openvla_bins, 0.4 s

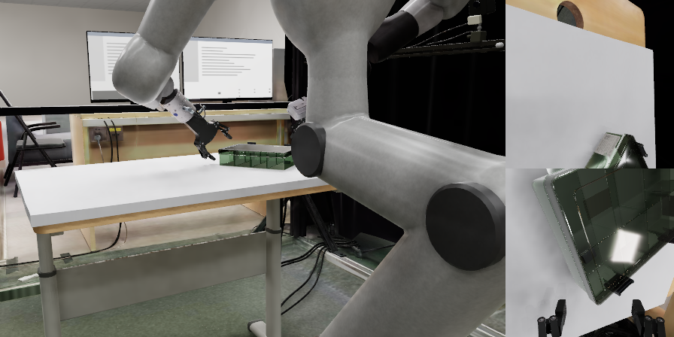R 142 -70 1316, -43 69 58, -57 -71 42, 69. L -95 -64 1331, 57 58 59, 59 -78 20, 69. Camera 228, -1 -98 -18

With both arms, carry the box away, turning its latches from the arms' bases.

114 129 130 135 142 125 255 141 127 126 123 139 122 255
